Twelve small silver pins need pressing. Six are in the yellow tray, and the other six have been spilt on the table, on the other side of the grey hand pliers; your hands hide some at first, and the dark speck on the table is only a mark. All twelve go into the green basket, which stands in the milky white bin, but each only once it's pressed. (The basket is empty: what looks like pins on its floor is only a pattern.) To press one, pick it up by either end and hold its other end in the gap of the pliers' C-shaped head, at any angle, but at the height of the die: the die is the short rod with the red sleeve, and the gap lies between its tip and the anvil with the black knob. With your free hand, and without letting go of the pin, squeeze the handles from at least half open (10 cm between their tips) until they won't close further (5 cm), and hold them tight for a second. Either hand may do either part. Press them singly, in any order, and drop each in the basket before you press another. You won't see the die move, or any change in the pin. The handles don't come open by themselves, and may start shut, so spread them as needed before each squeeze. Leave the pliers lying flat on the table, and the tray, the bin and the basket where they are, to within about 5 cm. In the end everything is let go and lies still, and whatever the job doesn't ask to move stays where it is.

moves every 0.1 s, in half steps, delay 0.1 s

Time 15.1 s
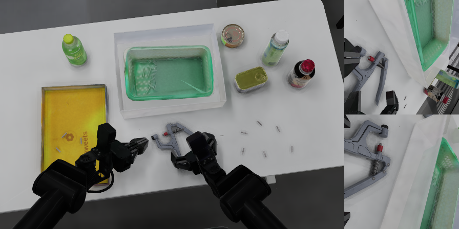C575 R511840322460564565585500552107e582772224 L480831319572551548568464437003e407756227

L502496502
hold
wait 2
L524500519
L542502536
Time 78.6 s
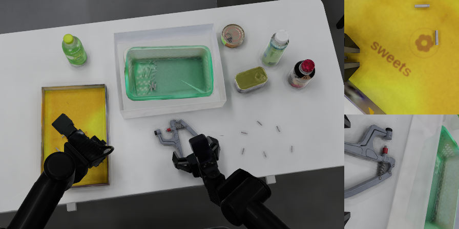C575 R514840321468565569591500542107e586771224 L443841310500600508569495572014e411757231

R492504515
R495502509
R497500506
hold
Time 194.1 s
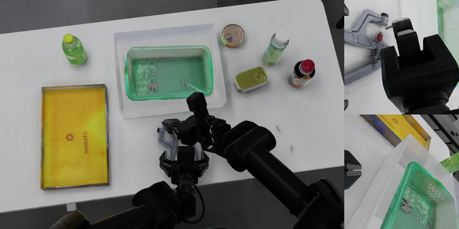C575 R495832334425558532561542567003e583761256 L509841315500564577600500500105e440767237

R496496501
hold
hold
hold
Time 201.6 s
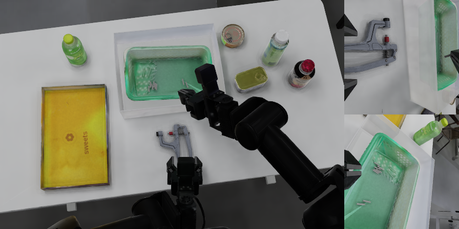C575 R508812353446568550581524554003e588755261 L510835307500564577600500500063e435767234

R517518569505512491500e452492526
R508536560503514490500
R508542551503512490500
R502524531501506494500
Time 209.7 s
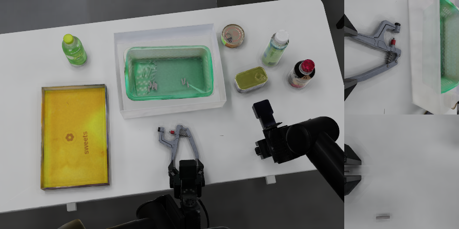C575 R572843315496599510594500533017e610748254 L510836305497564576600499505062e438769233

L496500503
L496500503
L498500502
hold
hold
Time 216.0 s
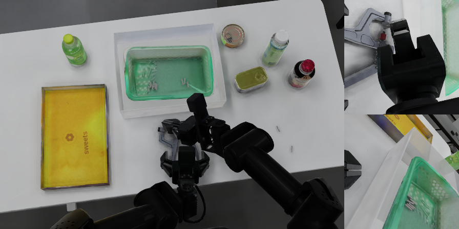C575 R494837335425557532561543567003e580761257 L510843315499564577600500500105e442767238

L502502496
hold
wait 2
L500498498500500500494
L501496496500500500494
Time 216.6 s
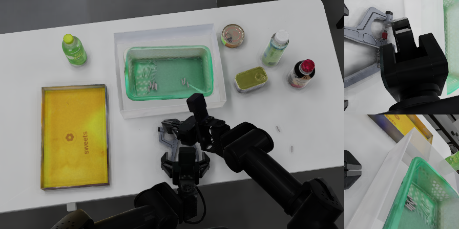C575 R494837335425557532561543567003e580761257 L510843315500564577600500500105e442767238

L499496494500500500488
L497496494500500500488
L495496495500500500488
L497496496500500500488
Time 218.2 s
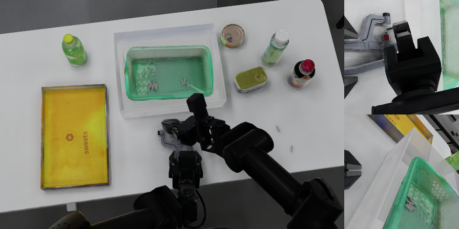C575 R494837335425557532561543567003e580761257 L510840312500564577600500500055e440767237

L498500502500500500494
L498498502500500500494
L498500502500500500504
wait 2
R501500496 L498500502500500500490
R499500492
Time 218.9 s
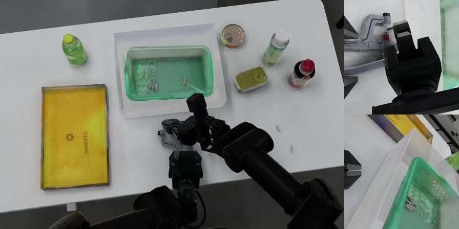C575 R494837335425557532561543567003e580761257 L510840312500564577600500500055e439767237

R499500494
R501502494
hold
hold
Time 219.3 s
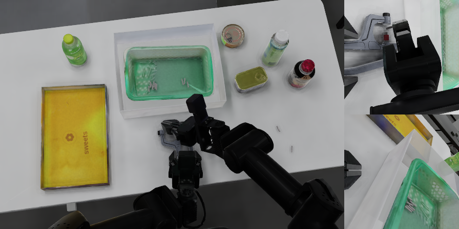C575 R494837334424557532561542567003e580761256 L510840312500564577600500500055e439767237

hold
hold
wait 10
R508472501500500498500 L500500500500500500514
R516442500500502498500 L500500500500500500508
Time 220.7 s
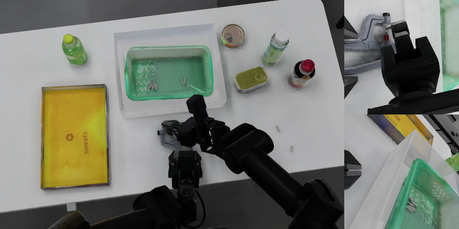C575 R494836333425558532561543567003e582761256 L510840312500564577600500500056e439767237

R512448504 L502500500500500500505
R514452504504506497500 L502484486
R518444502503510490500 L502470472
R519426508505510491500 L503466464
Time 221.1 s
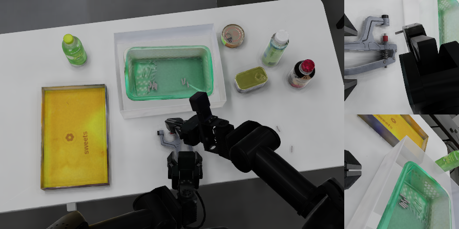C575 R498827333428560535565540565003e589759255 L510838311500564577600500500063e438767237

R521432527505510493500 L501484476
R525444540505510493500 L502498488
R528448548505510491500 L501504494
R525460560507510491500 L501502494
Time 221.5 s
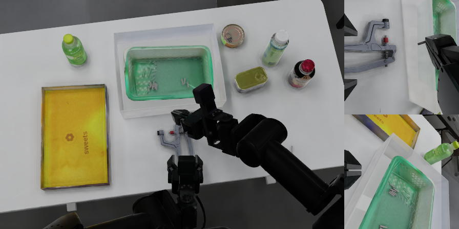C575 R503815338436564542572533560003e594757256 L510835308500564577600500500063e435767236

R523476572507512491500 L501502494
R523486574505512491500 L501502494
R521492573503512490500 L501502496
R520498577505512491500e458492529
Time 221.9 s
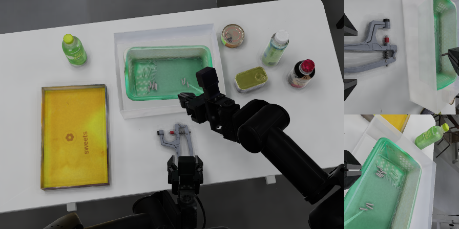C575 R508812351444567549579526555003e591754261 L510835307500564577600500500063e435767236

R519502573505512491500e456492529
R510522564503512492500
R505538559503512490500
R500544546503510490500
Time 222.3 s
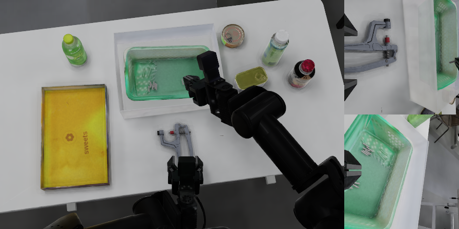C575 R512815365453569555585518549003e582753266 L510835307500564577600500500063e435767236

R498524528503506494500
R496524516501506496500
R494528515502506496500
R493530509
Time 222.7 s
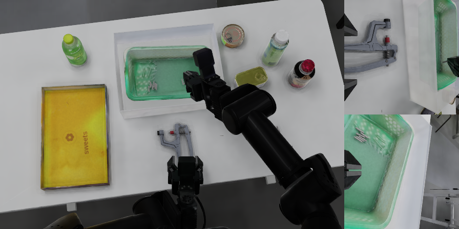C575 R511822370459570559588514544003e574752269 L510835307500564577600500500063e435767236

R495524507501502496500
R497518510
R493512509502502498500
R497512508502504498500
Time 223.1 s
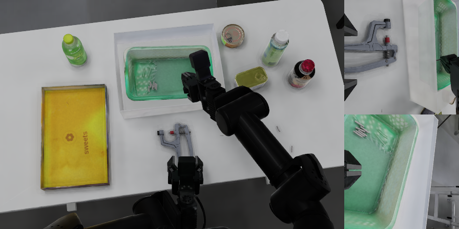C575 R511827371462570560589512543003e569752270 L510835307500564577600500500063e435767236

R497514506
R497512506500502498500
R497510506
R495504505
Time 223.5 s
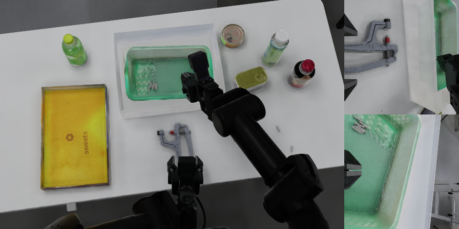C575 R510830372464571561590511541003e566751271 L510835307500564577600500500063e435767236

Re499492508
R499496504e503492506
R503496504
R504498502
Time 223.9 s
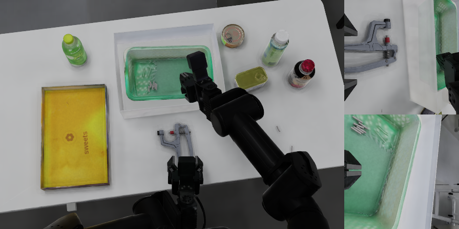C575 R510830372464571561590511541003e565750272 L510835307500564577600500500063e435767236

hold
hold
hold
hold
R500498502500500498524 L500500500500500500460
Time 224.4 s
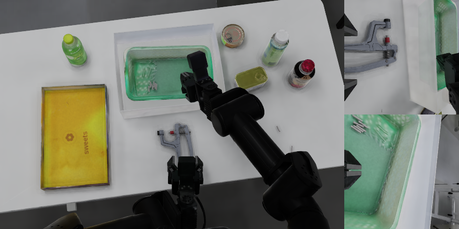C575 R510830372464571561590510541003e565750272 L510835307500564577600500500063e435767236

R500498502500500498524 L500500500500500500460
R505472489498500498517 L500500500500500500460
R513448475494500497500 L500500500500500500472
R512454483 L500500500500500500484
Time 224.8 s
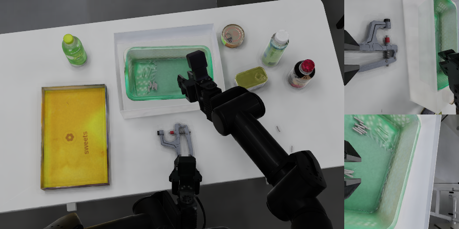C575 R511827371466572560591509541025e569750271 L510835307500564577600500500017e435767236

R521462476495500495500 L500500500500500500494
R529462461487500492500
R533448462489500493500 L500498500
R541458461491500493500 L500500500
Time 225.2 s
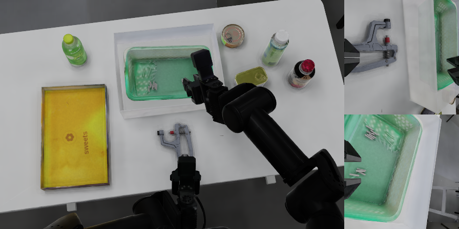C575 R515818365469577555591509540026e579750269 L510835307500564577600500500002e435767236

R546476454489498493500 L500502502
R555486451487500492500 L500504502
R558494455487500492500 L502504500
R562504460489500493500 L502504500500498500500
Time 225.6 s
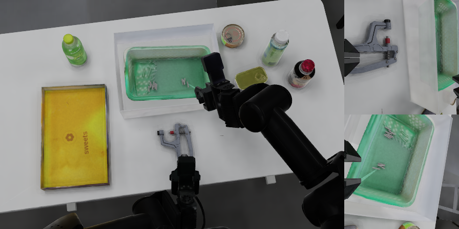C575 R525813355472584548591507540026e589750267 L509835307500564577600500500001e435767236

R564508460489500493500 L504502501
R565516466487500492500 L504502501
R568520474487502490500 L502502500
R570524475487502490500 L504502501500498498500
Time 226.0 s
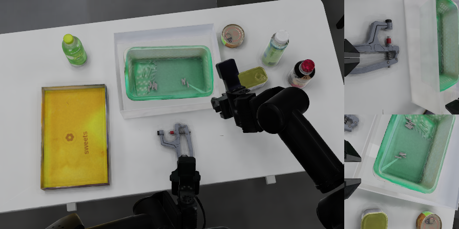C575 R537815347477589540591506540026e596749264 L509836307499564577600500501001e436767236

R571526479487502492500 L504502501
R571530481487500492500 L504504501
R571532481487500490500 L504504502500498500500
R544518489493500493500 L504500502
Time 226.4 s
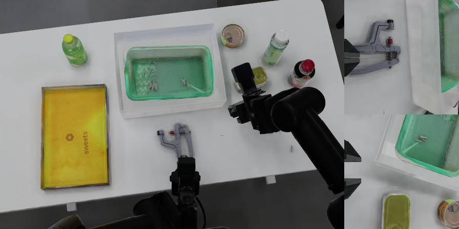C575 R551820343482593531592505539026e601746263 L509837307499564577600500502001e437767235

R543518491493500493500 L504500502
R554524485489500493500 L502502502
R573530483487502490500 L502504502500498498500
R545516492493502495500 L504500502
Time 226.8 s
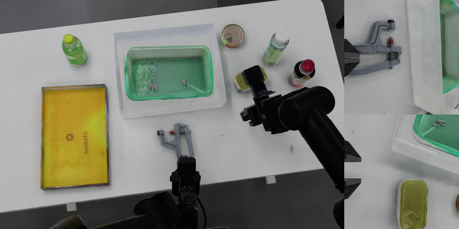C575 R561825340486596525592503539026e603744263 L509838307498564577600501502001e437768235

R544516489493500493500 L504502501
R556524485489500493500 L504502501
R567528484487500490500 L504504501
R545516492493500493500 L504502502
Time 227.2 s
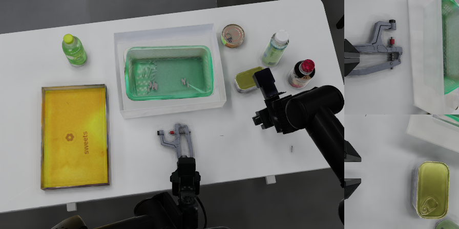C575 R571829337490598518592502539026e605742264 L509839307498564576600500503001e438768235

R533512492495500495500 L504500502
R536514490495502495500 L504500501
R537514493495502495500 L504500501
R529510494495500495500e507484507 L504502501
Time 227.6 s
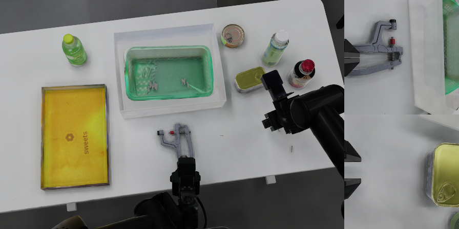C575 R578832335493599514592501539026e606741265 L510839307498564576600500503001e438768235

R523508495e507484509
R522506499
R521506497498500498500
R519506496 L502500502
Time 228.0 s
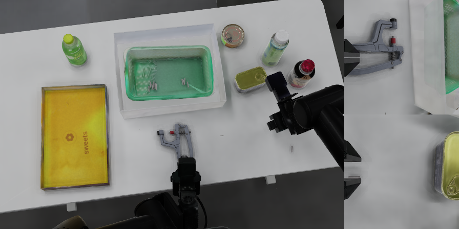C575 R582834334494599512592501539026e607738265 L510839307498564577600500503001e439768235

R516504498496500498500 L500502502
R516506498
R510502499
R504502501
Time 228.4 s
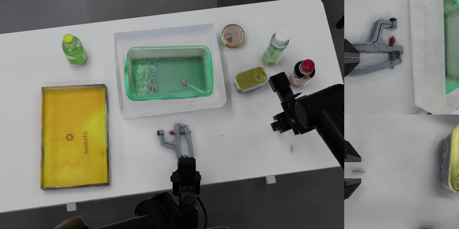C575 R584835333495599510592501539026e607738266 L510840307498564577600500503001e439768235

hold
hold
hold
hold
R499504504500500498490 L501502496500498500540
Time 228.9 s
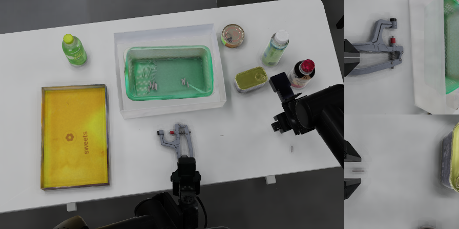C575 R585835333495599510592500539026e607738266 L510840307498564577600500503001e439768235

R497508506500500498490 L501504492500498500540
R495512507500500500493 L503504490500500502540
R495516509 L501504492500500502533
R497518510 L501502494500500500521
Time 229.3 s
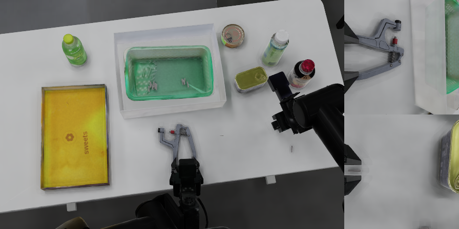C575 R584837335496599510592500539017e605738267 L510840306497564577600500504047e439768234

R497520508 L499502496500500500510
R499512504
R500510500 L498494498
R500508502 L498488498
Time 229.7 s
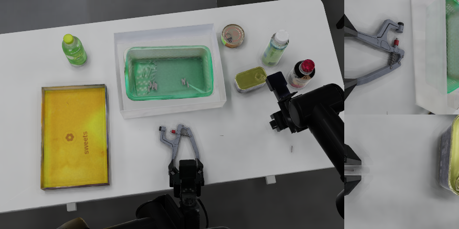C575 R584840336496599510592500539017e602739268 L510840306497564577600499504062e439768234

R500510500 L498486500
R500510500 L498486502
R500510500 L498484504
R498510500 L498486504
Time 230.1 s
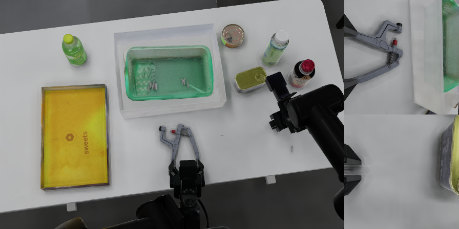C575 R584842336496599510592500539017e601740269 L511838305498564577600499504062e438768234

R498506500 L496492503
L496496503
L496498503
L498498504
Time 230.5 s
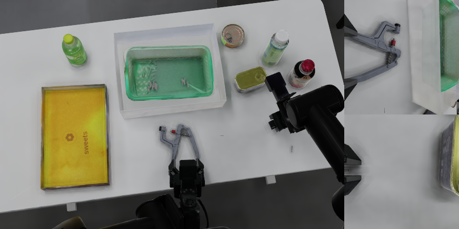C575 R584843336496599510592500539017e600740269 L511836305498564577600499503062e437768234

L498498504
hold
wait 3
R500500498500500500494 L500500500500500500540
R500500498500500500494 L500500500500500500540
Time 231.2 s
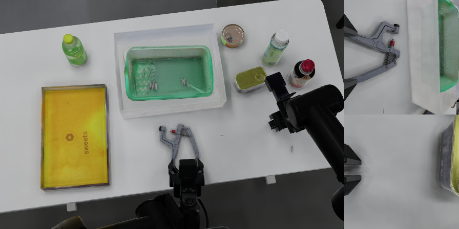C575 R584843336496599510592500539016e600740269 L510836305498564577600500503067e437768234

R502500498500500500492 L500502502500500500532
R502500498500500500493 L499502506500500500514
R488474498501500504495 L501504508500502500505
R474448499505498509500 L503504508
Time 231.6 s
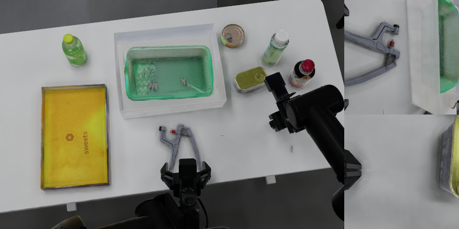C575 R583842336495599510592500539003e601740269 L510836306497564577600500503105e437768235

R475452503505498509500 L501502506
R460472501506496513500 L503500504
R438484496508496517500 L505502505
R426484495510496519500 L505502507
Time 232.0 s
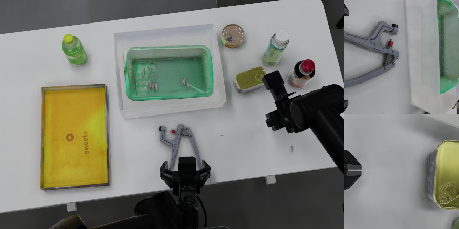C575 R576835336488598514591506541003e606739266 L510837307498564577600500503105e437767235

R452488496506496513500 L505502505
R452494496506496513500 L503502504500502500500
R438494498508496515500 L505502505
R422494494510494519500 L503502506
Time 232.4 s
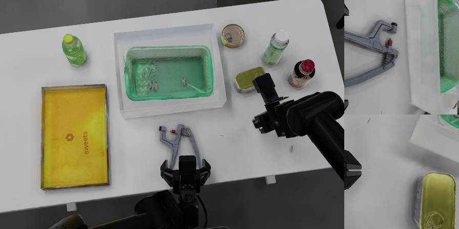C575 R564833335477596519589513544003e607741263 L510837308498564577600500503105e438767236

R446494495506496513500 L505502505
R446494493504496513500 L505502507500502500500
R434492498508496517500 L505502507
R420492494509494521500 L503502508500504498500
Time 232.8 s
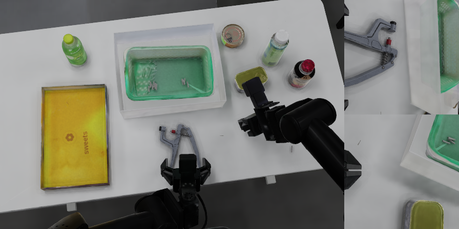C575 R553832334467592523586519547003e607744260 L510838309498564577600501502105e438767236

R448496493506496513500 L503502504
R448496495506496513500e488522486 L501502506
R434492498508496517500e484526484 L501504508
R418492492507496521500 L503504510
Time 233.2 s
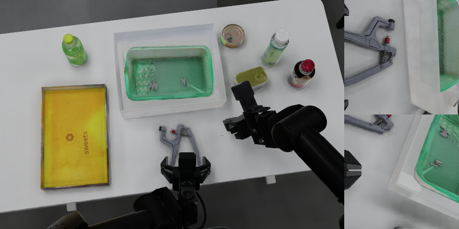C575 R540832334457586527582525551003e606747258 L510838311500564577600500500105e438767237

R448494495506496513500 L505502507
R448494495506496513500 L505502505500502500500
R434492496508496517500 L505502507
R419494490508494519500 L505504509
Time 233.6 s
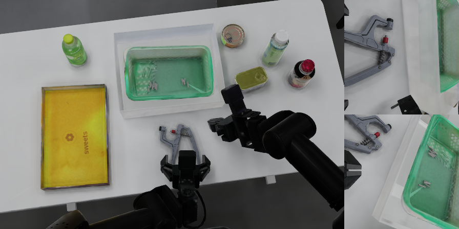C575 R528830333447579530578531555003e603751256 L510839312500564577600500500105e439767237

R447496491504496513500 L505502507500502500500
R448498495506496513500 L505502507
R437498500508496515500 L505502509500504498500
R426500495508494517500 L505504509
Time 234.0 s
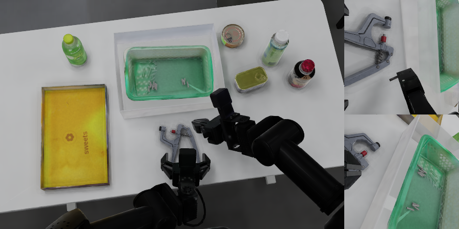C575 R516830332438571533572536559003e599755255 L511839313501564577600500499105e439767238

R450500498504496513500 L501502508
R463506503503498508500 L501502506
R464506510505498509500 L503502504
R463504507503498508500 L503502504
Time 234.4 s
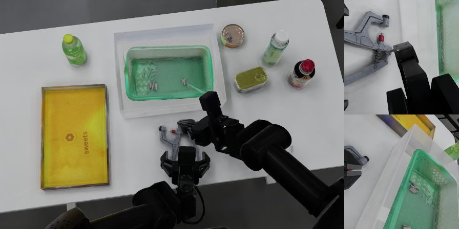C575 R506830332431564533567539563003e593758255 L510840315502564577600500498105e440766239

R471504508503498506500 L503502504
R477500509503498506500 L505500505
R483500508 L506500503
R485500508501500504500 L506500503500502500500
